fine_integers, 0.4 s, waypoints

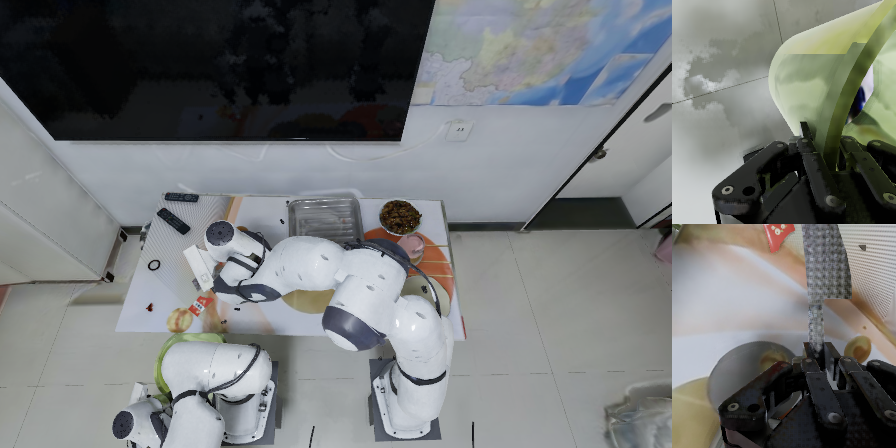R 359 309 712, 22 18 -96, 80 52 29, 17. L 0 521 336, 31 -10 -95, 93 -19 32, 20. Camera -164 -10 1797, 53 -3 -85, -2 -100 2
35874,30859,71166,14275,26398,4065,1687,45,52087,33606,22202,17934,2601,1984

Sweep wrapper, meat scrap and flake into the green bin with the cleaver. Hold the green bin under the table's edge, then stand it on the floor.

35830,30960,71270,20543,22719,4508,0,231,51978,35004,22161,17883,2637,30
